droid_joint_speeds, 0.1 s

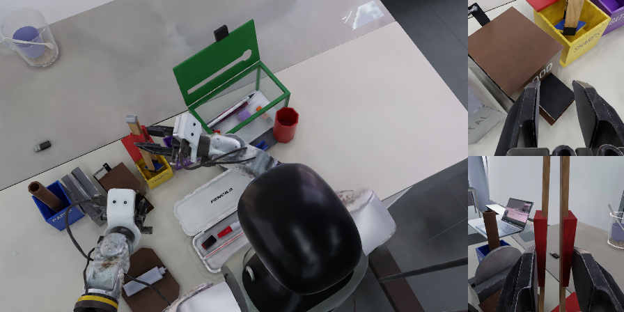R joints -34 -3 23 3 14 12 18, 355 99 174, 60 80 5, 80 -60 0, 23. L joints -10 79 -27 -23 -67 20 -1, 286 167 64, 66 -42 -62, -53 -85 1, 25. Camera -51 124 968, 34 -19 -92, -49 -87 0

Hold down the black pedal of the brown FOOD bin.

[0.01, 0.00, 0.00, 0.00, 0.00, 0.00, 0.00, 1.00, 0.00, 0.00, 0.00, 0.00, 0.00, 0.00, 0.00, 0.69]
